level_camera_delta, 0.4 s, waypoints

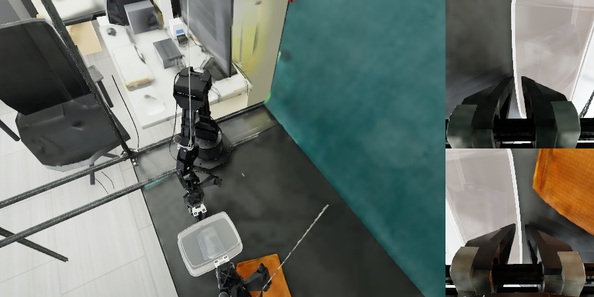R -5 937 170, -28 70 66, 28 71 -64, 8. L -82 932 326, 28 70 -66, 28 -72 -64, 8. Camera 951, 0 82 58, 100 0 0

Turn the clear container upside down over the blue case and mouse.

R499495503501499501501 L504498499500499500501
